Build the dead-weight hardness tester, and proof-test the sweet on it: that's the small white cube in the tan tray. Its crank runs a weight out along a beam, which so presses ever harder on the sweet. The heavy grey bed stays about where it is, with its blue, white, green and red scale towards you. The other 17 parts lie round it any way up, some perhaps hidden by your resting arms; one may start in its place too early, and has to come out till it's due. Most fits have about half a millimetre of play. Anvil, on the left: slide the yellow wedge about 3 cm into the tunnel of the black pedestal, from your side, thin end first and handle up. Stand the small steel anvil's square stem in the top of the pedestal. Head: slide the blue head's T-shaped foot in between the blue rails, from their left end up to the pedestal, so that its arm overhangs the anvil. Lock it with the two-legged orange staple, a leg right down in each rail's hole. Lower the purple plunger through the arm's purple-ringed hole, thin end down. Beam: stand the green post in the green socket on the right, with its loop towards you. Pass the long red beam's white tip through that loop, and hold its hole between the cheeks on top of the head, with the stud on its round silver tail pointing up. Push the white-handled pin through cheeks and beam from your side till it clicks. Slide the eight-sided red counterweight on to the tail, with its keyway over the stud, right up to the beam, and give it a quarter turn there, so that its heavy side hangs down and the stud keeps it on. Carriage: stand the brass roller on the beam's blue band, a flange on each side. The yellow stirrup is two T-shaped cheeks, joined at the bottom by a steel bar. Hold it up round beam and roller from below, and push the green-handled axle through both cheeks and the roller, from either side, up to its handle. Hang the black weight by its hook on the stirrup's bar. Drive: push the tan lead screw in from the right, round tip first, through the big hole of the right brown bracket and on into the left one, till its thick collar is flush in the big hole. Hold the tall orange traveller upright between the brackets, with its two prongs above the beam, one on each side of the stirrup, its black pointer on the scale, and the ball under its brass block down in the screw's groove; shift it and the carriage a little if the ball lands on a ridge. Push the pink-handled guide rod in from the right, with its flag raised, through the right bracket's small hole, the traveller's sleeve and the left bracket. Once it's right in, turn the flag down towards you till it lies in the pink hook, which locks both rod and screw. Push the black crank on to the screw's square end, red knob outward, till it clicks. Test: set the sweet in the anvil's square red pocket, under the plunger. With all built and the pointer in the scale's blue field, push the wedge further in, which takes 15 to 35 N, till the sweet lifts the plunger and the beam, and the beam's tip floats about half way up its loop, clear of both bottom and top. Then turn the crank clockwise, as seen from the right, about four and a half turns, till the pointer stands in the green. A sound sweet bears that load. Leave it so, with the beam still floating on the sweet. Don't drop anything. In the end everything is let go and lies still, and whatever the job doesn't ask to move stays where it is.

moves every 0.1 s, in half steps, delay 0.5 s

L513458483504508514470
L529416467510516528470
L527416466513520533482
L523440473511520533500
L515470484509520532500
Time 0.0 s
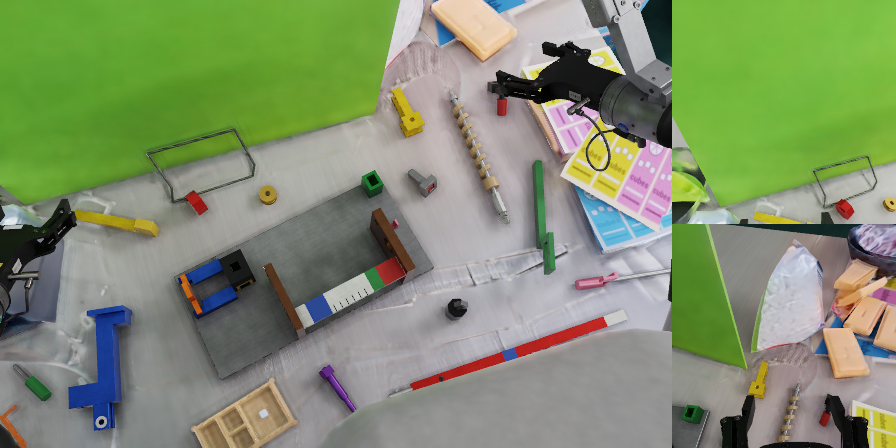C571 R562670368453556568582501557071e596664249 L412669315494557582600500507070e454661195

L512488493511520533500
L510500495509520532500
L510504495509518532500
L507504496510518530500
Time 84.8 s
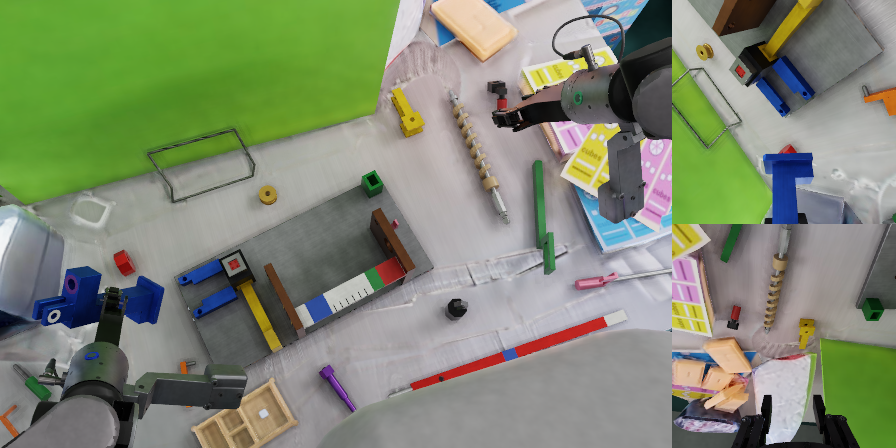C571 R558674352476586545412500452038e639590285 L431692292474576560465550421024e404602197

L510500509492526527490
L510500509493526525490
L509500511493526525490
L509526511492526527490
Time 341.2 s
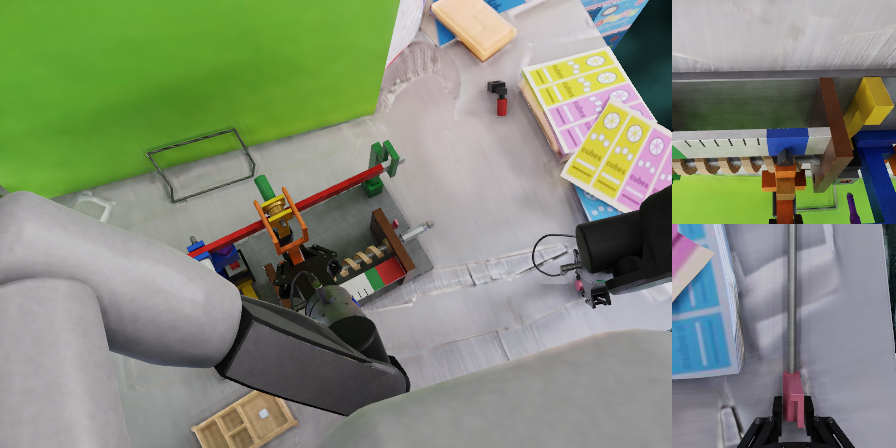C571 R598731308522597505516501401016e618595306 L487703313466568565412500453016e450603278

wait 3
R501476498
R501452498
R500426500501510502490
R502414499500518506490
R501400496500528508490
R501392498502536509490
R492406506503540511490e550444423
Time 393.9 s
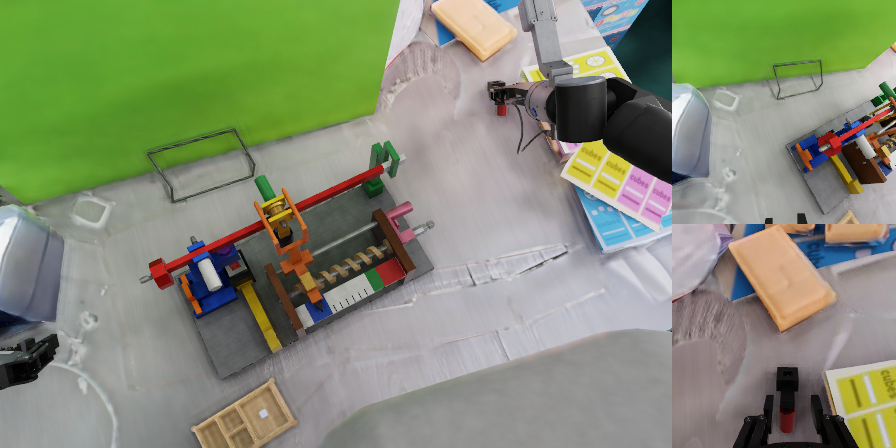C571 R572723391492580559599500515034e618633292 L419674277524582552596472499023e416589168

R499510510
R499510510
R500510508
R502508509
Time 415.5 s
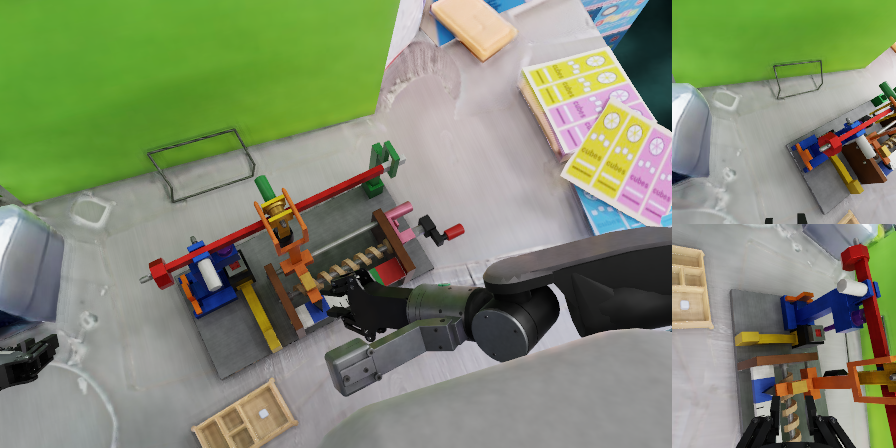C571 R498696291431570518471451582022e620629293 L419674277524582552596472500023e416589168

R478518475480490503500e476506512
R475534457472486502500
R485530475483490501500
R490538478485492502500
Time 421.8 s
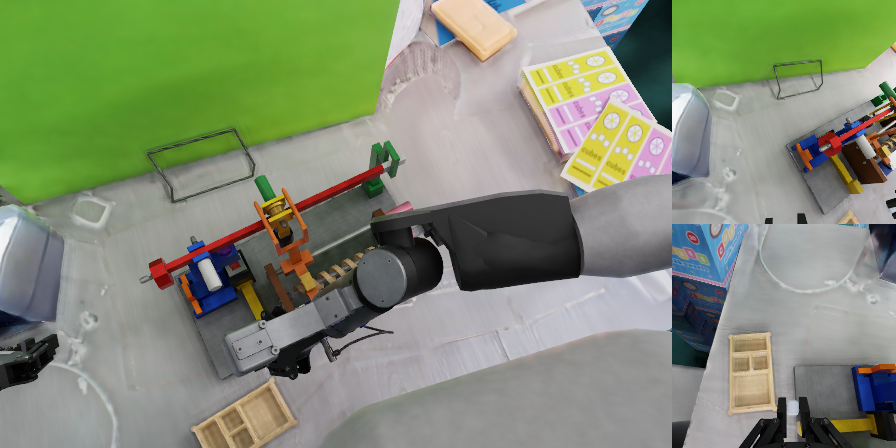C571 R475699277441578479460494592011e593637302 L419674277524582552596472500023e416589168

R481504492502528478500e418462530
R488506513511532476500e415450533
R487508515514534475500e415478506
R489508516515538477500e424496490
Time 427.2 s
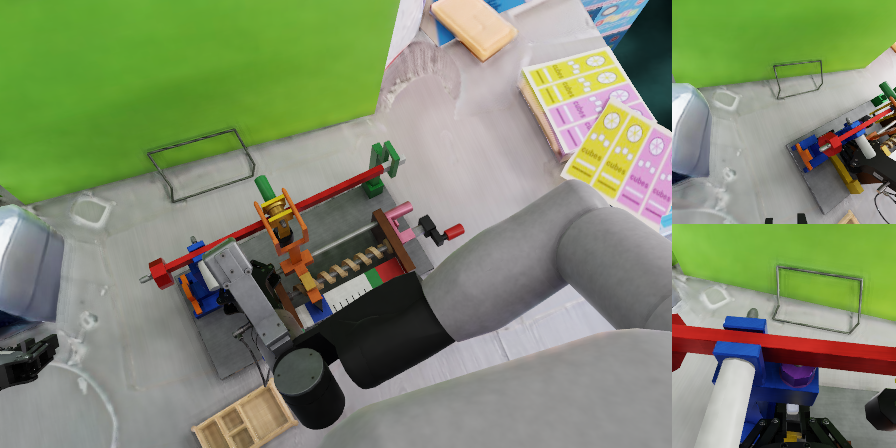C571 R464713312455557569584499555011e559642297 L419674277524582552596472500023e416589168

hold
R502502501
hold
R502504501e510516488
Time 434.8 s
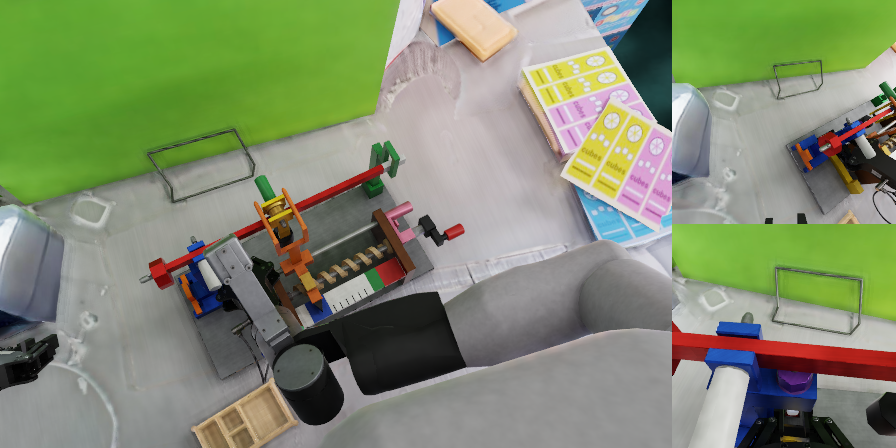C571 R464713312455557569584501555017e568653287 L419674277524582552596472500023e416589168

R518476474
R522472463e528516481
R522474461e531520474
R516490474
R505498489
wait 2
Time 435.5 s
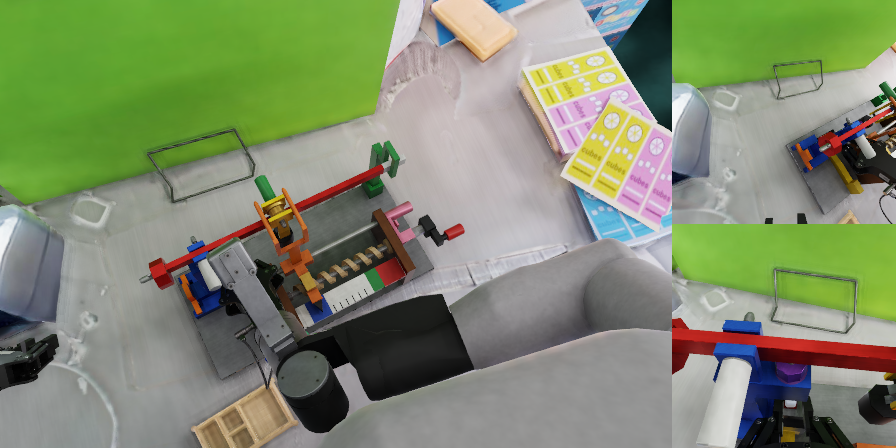C571 R466708309455556569584500555017e570653286 L419674277524582552596472500023e416589168

hold
hold
hold
R506496495496492499484 L523516501505500506476
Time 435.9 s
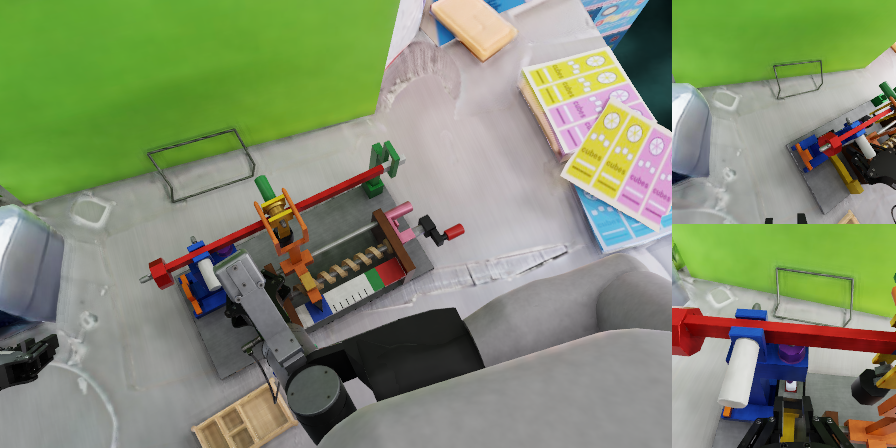C571 R468707306455557569584500554017e574655284 L419674277524582552596472500023e416589168

R512492489492484500484 L546534499507500511476
R514488494491484502493 L565546492504502507488
R514490496491482502500e551490511 L565546492504502507500
R514490496491478502500e553488512 L567546493505502510500
R518496495489480501500 L567544493505500510500
R518494497489480501500 L567546493504500507500
R515490500489480501500 L569548493504502507500
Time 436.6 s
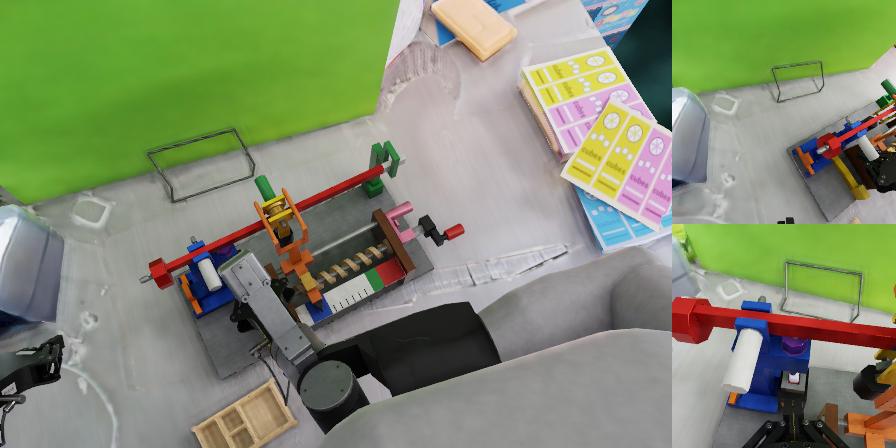C571 R470706303449561561579503562000e579654286 L425679277518581556598479499000e416589169

R515490500492480500500 L567546491504502507500
R515490500491480502500 L569546491504502507500
R515492498489480501500 L569548491504502507500
R516492503492480500500 L569548491504504507500
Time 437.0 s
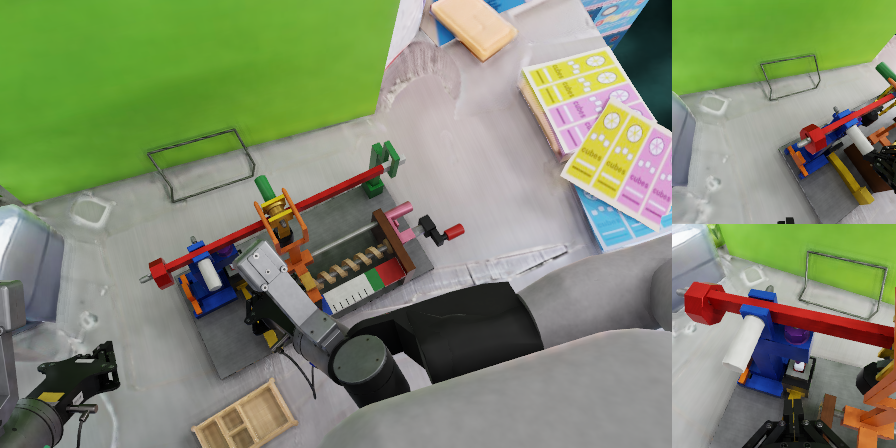C571 R472705301440564547568510573000e589650290 L436688277510579561599488499000e412590174

R514490502491480502500 L567548491503502509500
R515490500491480502500 L567550491503502509500
R515492500492480500500 L570548489504504507500e506582577
R515492500489480501500 L565548490504502507500e519590564
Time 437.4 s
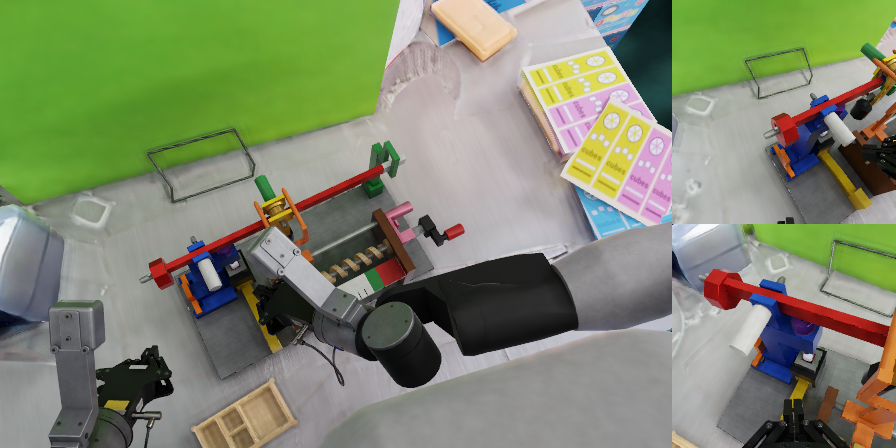C571 R475704299433568531555517582000e597644294 L448696277504576565600496499000e407596188

R515492500489480501500 L565550492506500508500
R517494505492480500500 L566546495505502510500
R513496504494482500500 L566546495503502509500
R513502504494484500500 L564544496506500508500
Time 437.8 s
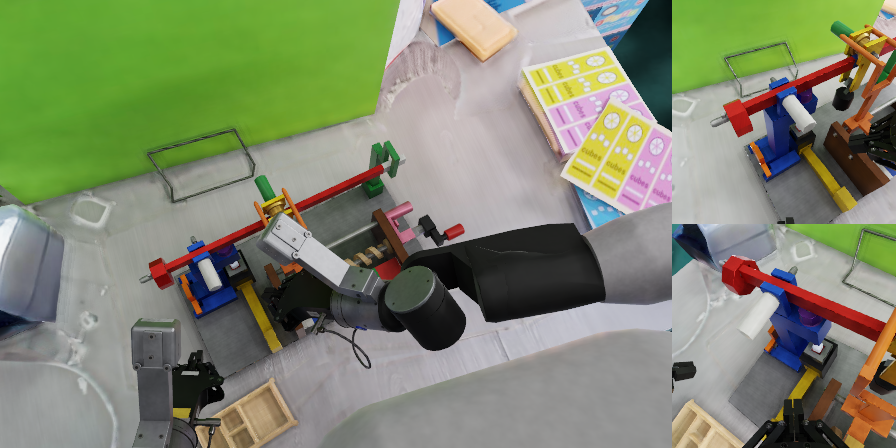C571 R478703297429569515542523588000e603638298 L460705277498573568600505498000e405609206

R512502501494486500500 L557540496506500508500e552580501
R508502507496492499500 L541528495e535554479
R505508506 L525528495501498504500
R503514503498496499500 L520524504503500505500
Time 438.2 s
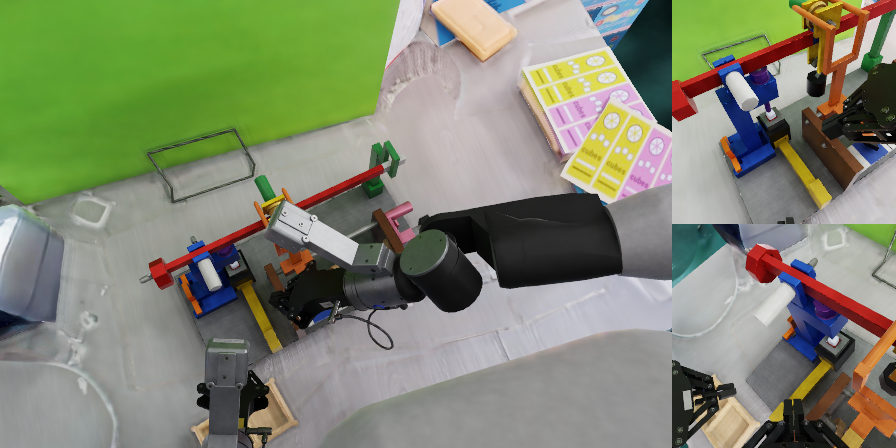C571 R480701295427568499527531591000e606633300 L471714276492570571599513499000e411626217

R502516499 L522522504503500505500e526534483
R499512502 L515518505e523530471
R498506499 L511516497
R499510498 L503510503
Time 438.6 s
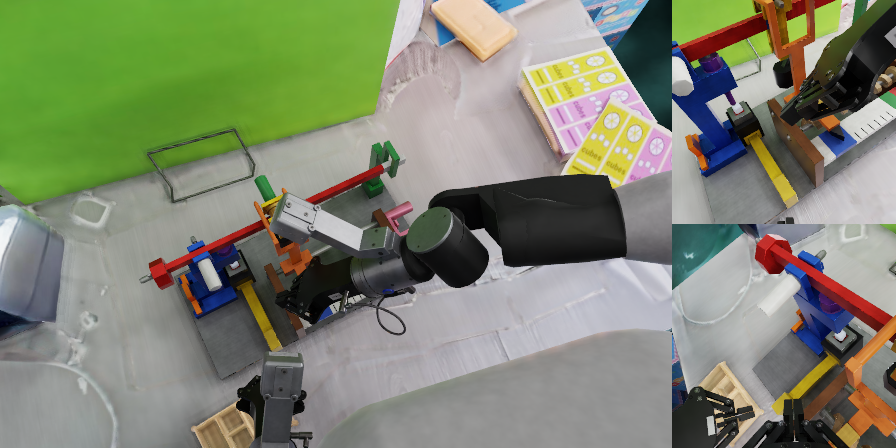C571 R482702295427568491521534592000e607631301 L479720276488567574598518500000e419639218

R499514498 L498510508
R499516498 L495510509e506508473
R499516498 L495508511e506510464
R501516498 L491512503499498502500
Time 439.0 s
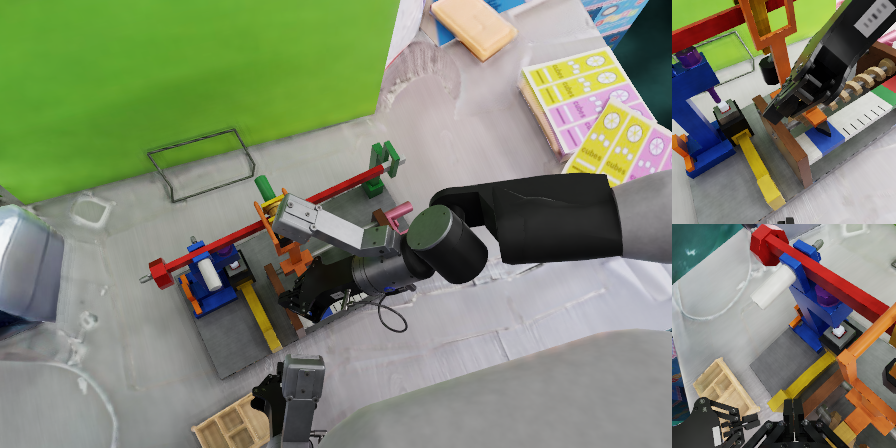C571 R483704295428568490520535592000e606631301 L483723277487565574598520500000e423644216

R501512498 L493508504
R498506499 L498504501
Le503502488
Le501502488
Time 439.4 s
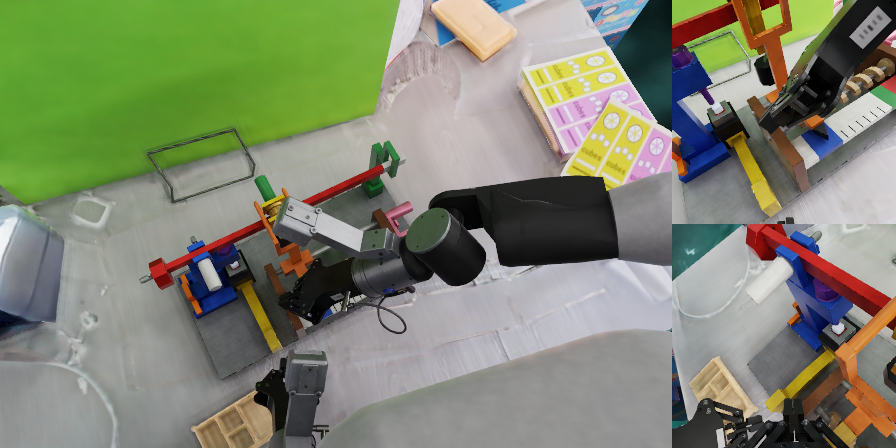C571 R482707295428568490520535592000e606632301 L483725279487565575598520500000e424645214

hold
hold
hold
hold
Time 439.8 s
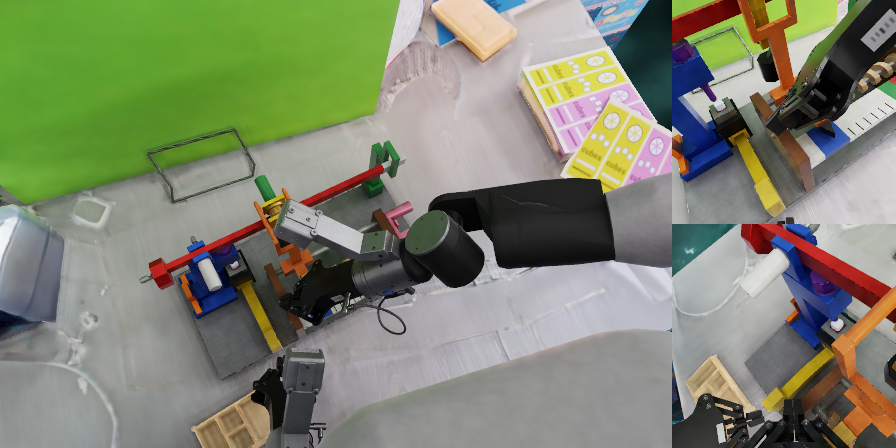C571 R483708295428568490520535592000e605632301 L482726280487565575598520500000e425645212

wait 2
R500502500500498500500 L495500509
R502504501498496499500 L490500518
R501506502 L486498525
R503506505 L486498525e500500487
R504504501 L486498525e501500482
R506506502501500496500 L483500522
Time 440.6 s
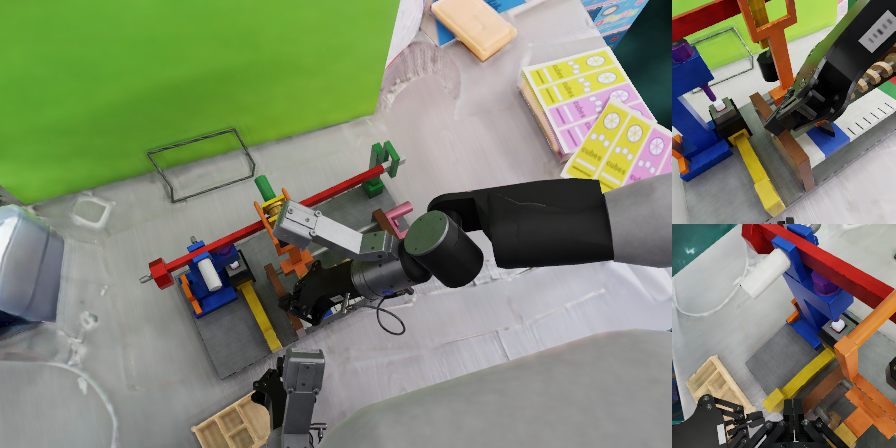C571 R482709295428568489519535592000e605632301 L482726279487565575598520500000e425646211

R506508502 L485498523
R508508502 L485498523
R508510502 L487496521
R510512503 L489498517e500502492
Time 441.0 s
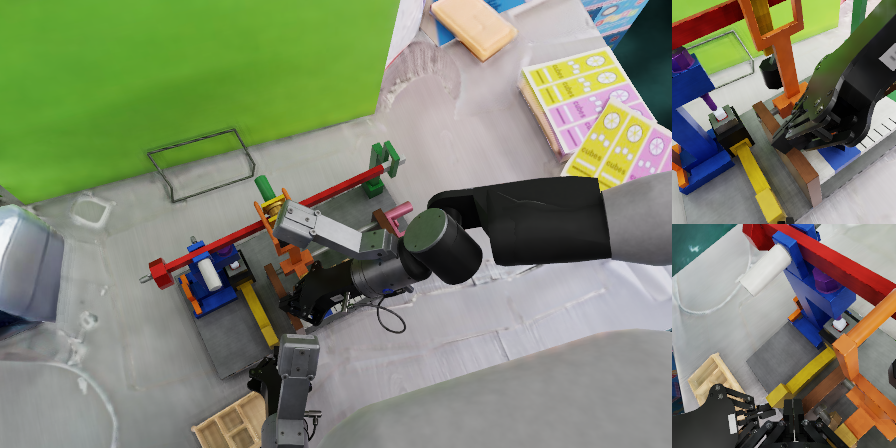C571 R482709295428568488518536592000e605632301 L480726284487565575598520499000e425645210

R510512501 L491498516e503502488
R512514501499502496500 L491500510
R512516501500502494500 L493498508
R514516502500502494500 L492498512
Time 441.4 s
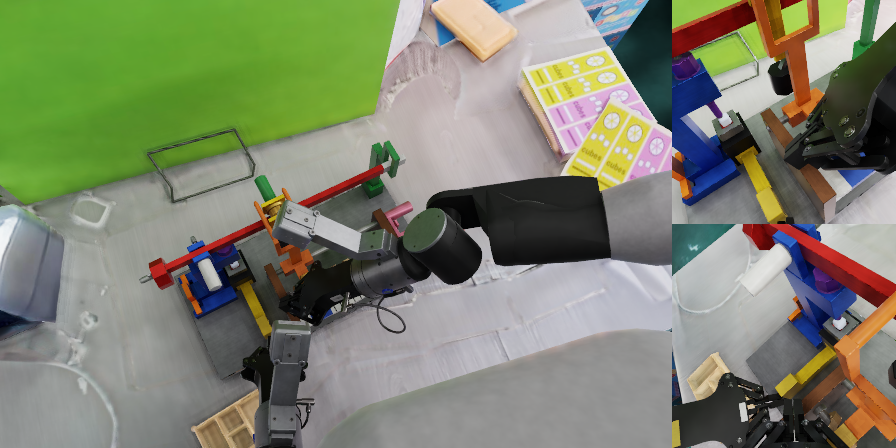C571 R482709295428568488518535592000e605632301 L478726288487565574598520499000e424645210

R514518502 L490496514
R516520503500500494500 L489496517
R518520501500500494500 L488494519
R518522501500500494500 L488494519
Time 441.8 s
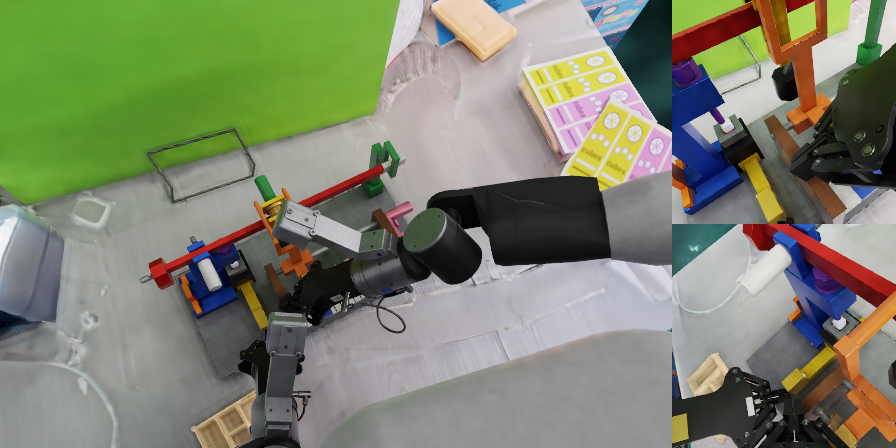C571 R482709295428568488518536592000e605632301 L477726289487566574598520499000e424645209

R518524501500502492500 L488494519e502502494
R520526502500502492500 L487494521e502502492
R520524502500500492500 L486492519506498502500
R520524502500500492500 L486492521506498502500
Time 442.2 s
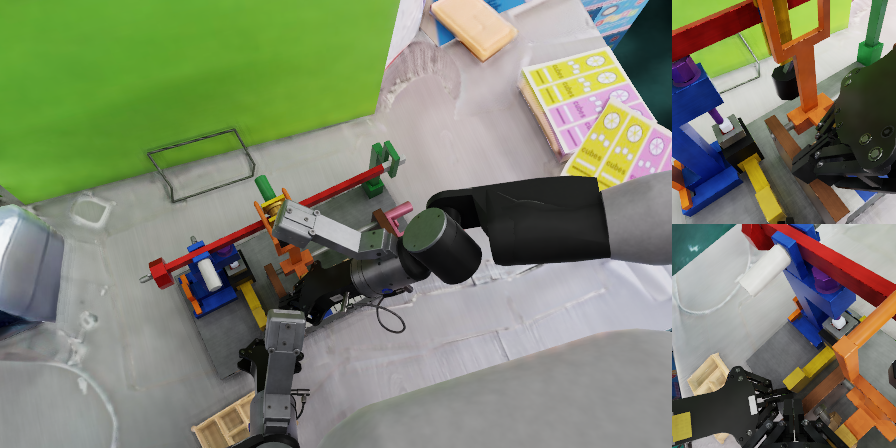C571 R482709295428568487518536592000e605632301 L476727290487566574598520499000e424645209

R520524502500500492500 L486492519
R520524502500502494500 L484490518
R520524502500502494500 L484490518
R520524502500500492500 L484490518
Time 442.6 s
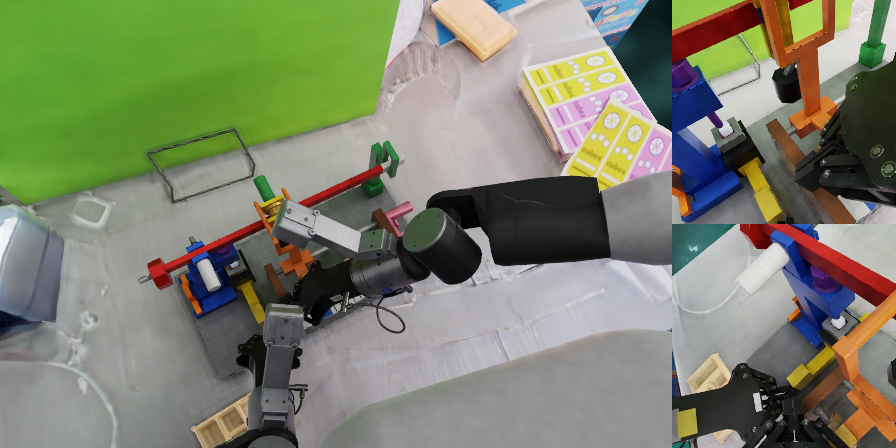C571 R482709295428568488518536592000e604632301 L476727291488566574598520498000e425645208

R520524502500500492500 L484490518
R520524502500500492500 L484490518
R520524502500500492500 L484490518
R520524502500500492500 L484490518
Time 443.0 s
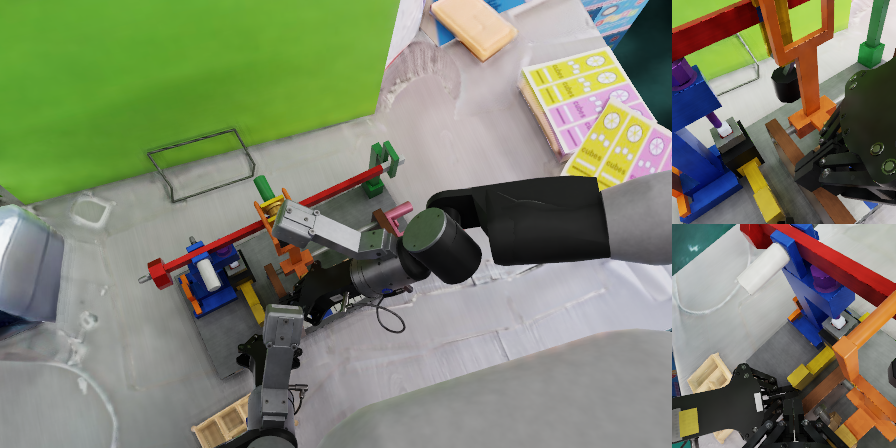C571 R482709295428568488518536592000e604632301 L476727291488566574598519498000e425645208

R520524502500502492500 L484490518
R520524502500502494500 L484490518
R520526502500500492500 L484490520
R522528502500500492500 L484490520504496501500
R525530501500502492500 L481488522504496501500
R525532501499502489500 L481486523505496504500
R527534502499502489500 L480486525505496504500
R529534502501500490500 L480486525505496504500
R529534502501500490500 L479486527505496504500
R529534502499502489500 L479486527506496502500
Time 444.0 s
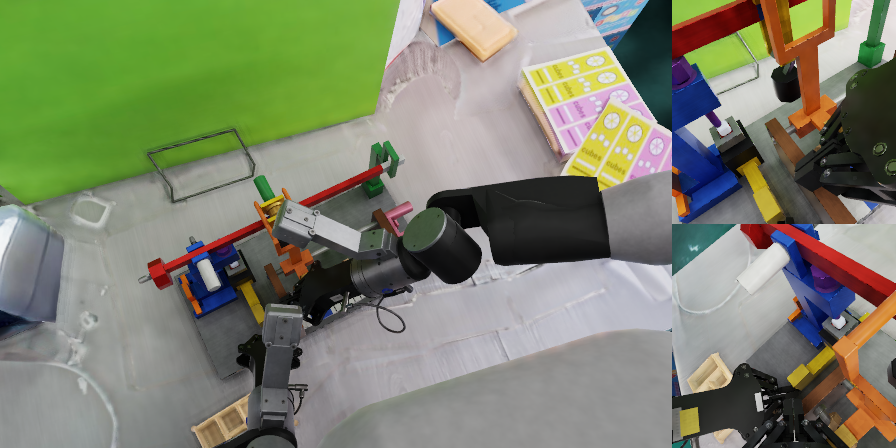C571 R482709295428568488518536592000e604632301 L476728291489567574598519498000e425645208

R529534502499502489500 L477484527508496502500
R529534502499502489500 L477484529507496504500
R529534502499502489500 L477484529507496504500
R529534502501502490500 L477484529507496504500
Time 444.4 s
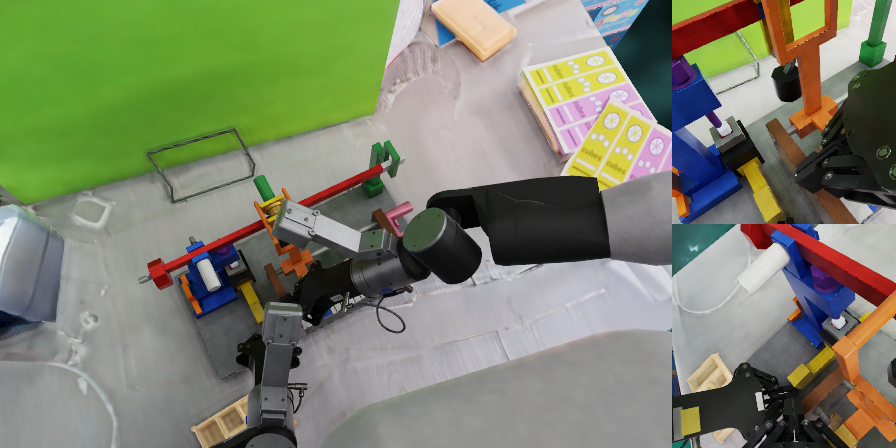C571 R482709295428568487518536592000e605632301 L476728292488567573598519498000e425645208

R529534502501502490500 L477484529505496504500
R529534502501502490500 L477484527506496502500
R529534502499502489500 L480484525508496502500
R529534502499502489500 L483486522507498504500
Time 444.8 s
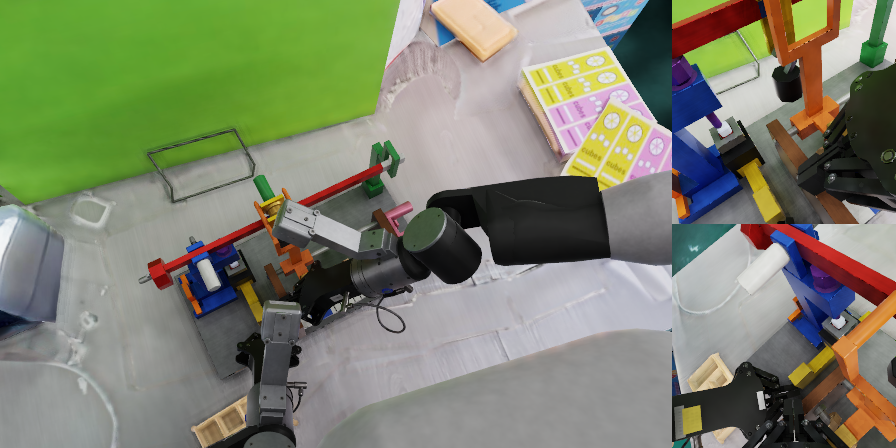C571 R482709295428568487518536592000e605632301 L476728292489567573598519498000e425645208

R529534502501502490500 L483486522505498504500
R529534502501500490500 L484486520506496502500
R529534502501500490500 L484486520506496502500
R529534502499502489500 L484486520506496502500
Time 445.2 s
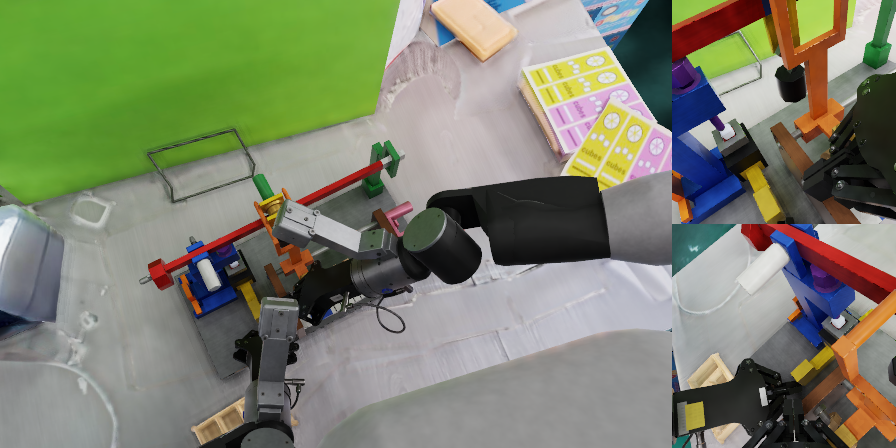C571 R482709295428568488518536592000e605632301 L475728293488567573598519498000e424645209

R529534502499502489500 L484486520506498502500
R523528501500500492500 L488486511505498504500
R518522501500500494500 L493484502505496504500
R515518500 L499486496506496502500
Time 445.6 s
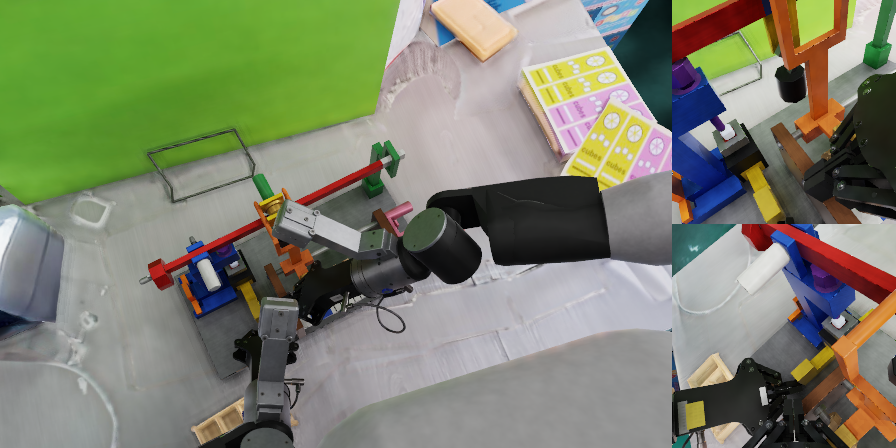C571 R482709295428568487518536592000e605632301 L475728293488567573598519498000e424645209

R510512501499500496500 L507492490
R506504500501500498500 L510494480
R502498501500498500500 L515492471
R504472501 L512482466
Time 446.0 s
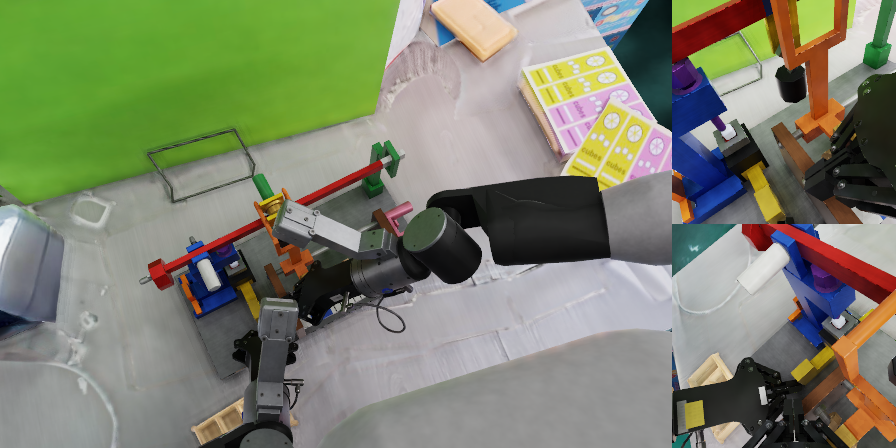C571 R482709295428568487518536592000e605632301 L474727293487566574598520499000e424645208

R507448506 L513474462e498492466
R529454521511492505530 L509484476e500498471
R555478533516486509530 L503498488
R554498529512490503523
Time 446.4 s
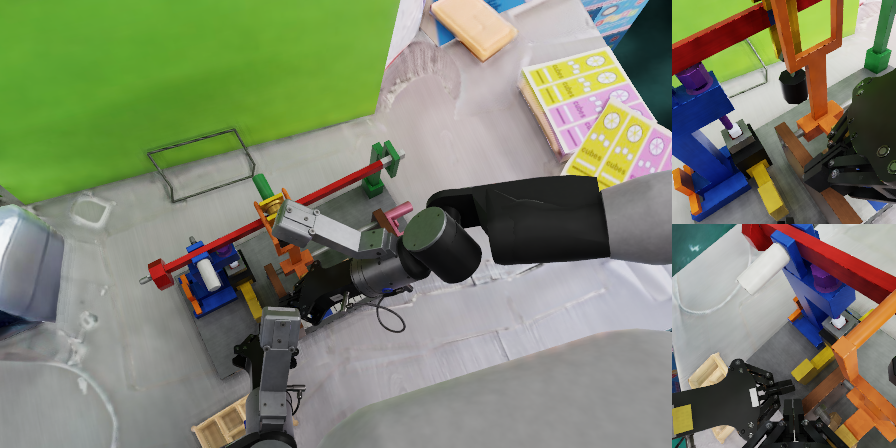C571 R482709294428568486517536592000e605631302 L475725290486564575598521501000e424645206

R552504528512490503506
R556504529514486508500
R570512539517486507500
R546508526510492501500
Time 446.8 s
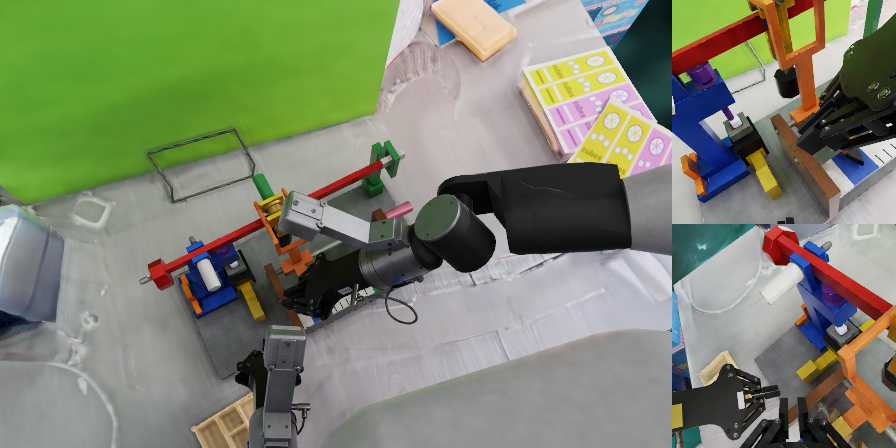C571 R488702297427566485510532594025e610627302 L477722285486565575598520500000e424644202

R545506526510492501500 Le506502487
R554504529514486508500 Le506502485
R572512540515486506500
R546510526510494501500
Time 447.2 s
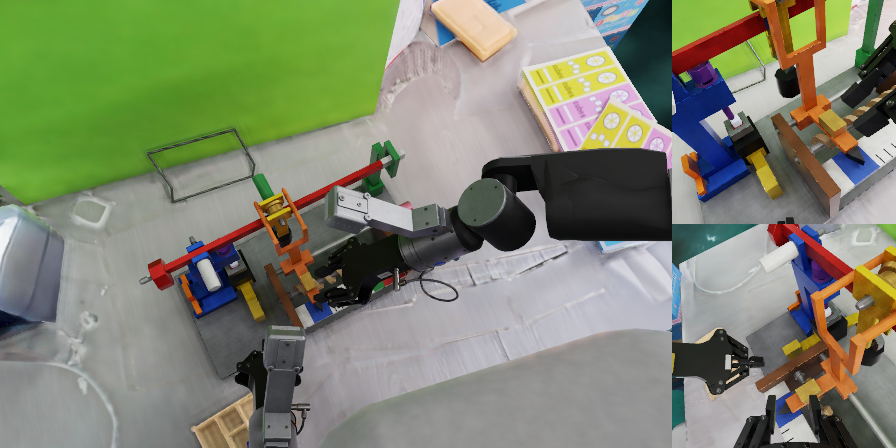C571 R499703302425564484498523597030e618622300 L477722285486565575598520500000e424644202

R542506527510494503500
R555504527512486508500
R572512540517486505500
R544508528510492503500
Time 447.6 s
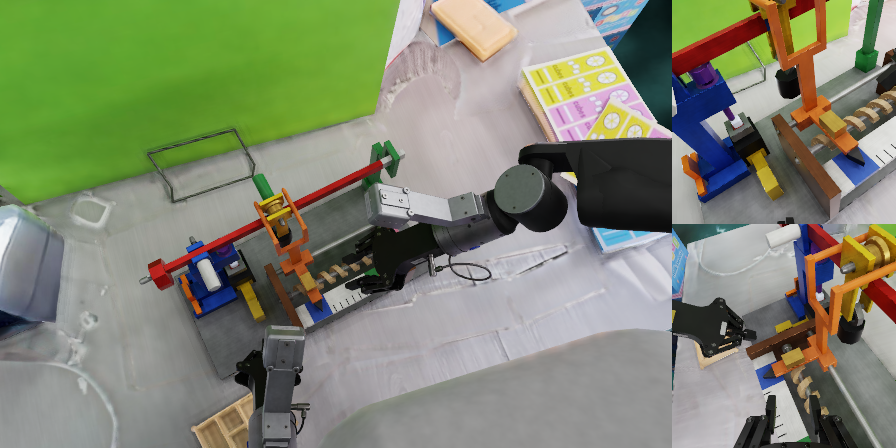C571 R509704306424562482488514598030e623618297 L477722285486565575598520501000e425644200

R543508525510492503500
R554506529515486506500
R570512538515486506500 Le506502487
R545508526510494503500 Le506502485
